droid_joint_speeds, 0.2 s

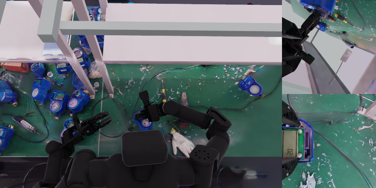R joints -45 -38 68 -114 -124 40 -72, 334 -22 111, 18 22 -96, 35 -92 -15, 69. L joints 31 36 13 -99 158 67 19, 290 179 239, 50 -86 -1, 45 25 86, 39. Camera 25 15 1392, 33 -2 -95, -1 -100 2

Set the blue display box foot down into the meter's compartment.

[0.01, -0.01, 0.00, -0.01, 0.00, 0.00, 0.01, 0.69, 0.00, 0.00, 0.00, 0.00, 0.00, 0.00, 0.00, 0.63]
